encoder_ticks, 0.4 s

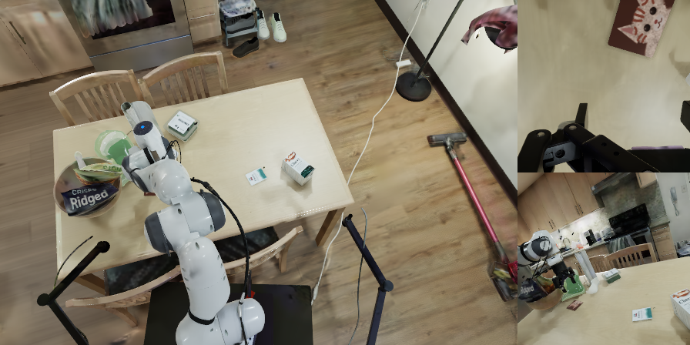R joints 18 38 8 -93 -8 130 100, 623 283 153, -1 -3 -100, 95 32 -2, 88. Camera -102 -100 1589, 46 0 -89, 0 -100 1
2255,2485,2134,988,1952,3525,3181,88

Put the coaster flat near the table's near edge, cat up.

2307,2658,2133,1135,1943,3557,3395,88
